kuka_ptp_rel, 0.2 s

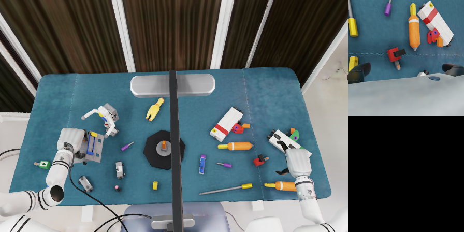R joints 6 -70 4 -83 -83 82 -1, 345 -441 160, 46 42 -78, 88 -7 48, 106, tips -15 67 144, -23 161 147, -24 69 86, -40 74 74, -55 78 62. L joints -37 -46 -14 -117 35 50 44, 424 341 203, 12 -7 -99, 99 -12 12, 76, tips -11 80 136, 2 146 151, 10 72 83, 28 75 80, 45 79 71. Camera -43 0 1238, 49 -2 -87, -6 -100 -1

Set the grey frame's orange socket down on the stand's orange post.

R: GRIP(105.4)
L: PTP_REL {A1 2.04, A2 2.81, A3 -1.99, A4 -4.48, A5 1.93, A6 -0.29, A7 -4.28}
L: GRIP(28.8)
